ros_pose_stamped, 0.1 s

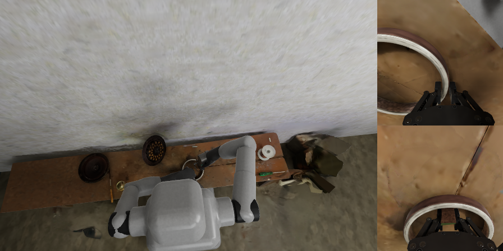R 290 -120 19, -4 8 -100, -94 -35 0, 17. L 225 -11 21, 9 9 -99, -66 75 1, 14. Camera 43 -36 1393, 39 -3 -92, -10 -100 -1
right_pose: {position: {x: 0.2897, y: -0.1201, z: 0.0188}, orientation: {x: -0.821, y: 0.569, z: 0.038, w: 0.024}}
right_gripper: {position: 0.0165}
left_pose: {position: {x: 0.2247, y: -0.0105, z: 0.0213}, orientation: {x: -0.351, y: 0.934, z: 0.026, w: 0.056}}
left_gripper: {position: 0.0141}

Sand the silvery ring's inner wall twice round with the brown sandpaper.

right_pose: {position: {x: 0.2879, y: -0.1170, z: 0.0197}, orientation: {x: -0.823, y: 0.566, z: 0.037, w: 0.029}}
right_gripper: {position: 0.0000}
left_pose: {position: {x: 0.2308, y: -0.0040, z: 0.0193}, orientation: {x: -0.355, y: 0.932, z: 0.025, w: 0.062}}
left_gripper: {position: 0.0342}
